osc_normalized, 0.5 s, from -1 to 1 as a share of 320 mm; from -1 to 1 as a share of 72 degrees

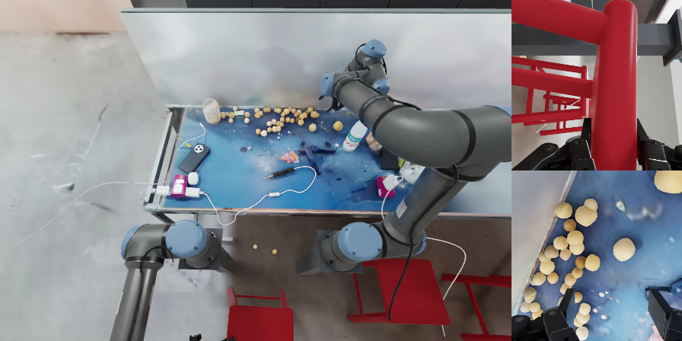R 623 -256 185, 11 30 -95, -84 -48 -24, 67. L -342 155 -271, 49 -87 1, 0 0 100, 38. Camera -142 42 952, 47 2 -88, 2 -100 -1

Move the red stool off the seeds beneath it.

[0.000, 0.000, 0.000, 0.000, 0.000, 0.000, -0.51, -0.222, 0.222, -0.093, 0.000, -0.001, -0.145, 0.99]
